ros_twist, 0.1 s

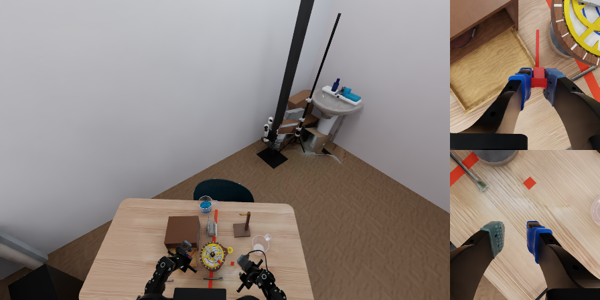R 194 -158 145, 35 35 -87, 73 -69 2, 24. L 249 107 141, 43 -29 -86, -50 -86 5, 12. Camera -54 -70 1204, 71 1 -71, 2 -100 1

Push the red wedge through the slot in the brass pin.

right_twist: {linear: {x: 0.000, y: 0.000, z: 0.000}, angular: {x: 0.00, y: 0.00, z: 0.00}}
right_gripper: {position: 0.024}
left_twist: {linear: {x: 0.013, y: -0.025, z: 0.022}, angular: {x: 0.00, y: -0.03, z: -0.66}}
left_gripper: {position: 0.000}
